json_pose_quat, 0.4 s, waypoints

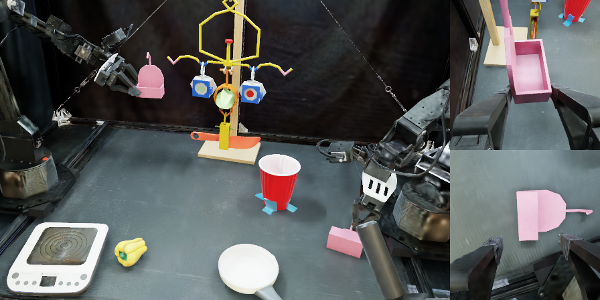R -74 -306 92, 9 24 -97, 95 -32 1, 62. L 267 261 202, 2 -87 -49, -100 -2 0, 38. Camera -808 -98 618, 88 9 -47, 12 -99 4
{"right": {"position": [-0.074, -0.306, 0.092], "rotation": [0.073, -0.804, -0.580, -0.109], "gripper": 0.062}, "left": {"position": [0.267, 0.261, 0.202], "rotation": [0.352, 0.617, -0.605, 0.361], "gripper": 0.038}}

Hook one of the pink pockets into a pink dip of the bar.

{"right": {"rotation": [0.074, -0.804, -0.581, -0.109]}, "left": {"position": [0.262, 0.243, 0.225], "rotation": [0.367, 0.585, -0.639, 0.340], "gripper": 0.000}}
